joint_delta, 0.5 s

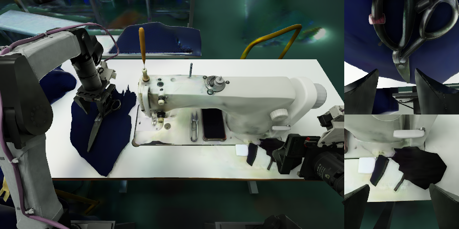R joints -42 39 31 -38 -31 -29, 198 -332 123, 79 -2 -62, -2 -100 1, 87. L joints -1 131 110 -77 -2 11, 373 259 47, -15 4 -99, -22 -98 -1, 52. Camera 52 -19 558, 52 1 -86, 1 -100 -1

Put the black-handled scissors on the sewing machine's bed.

R502507523494494491501 L500500500500500500499
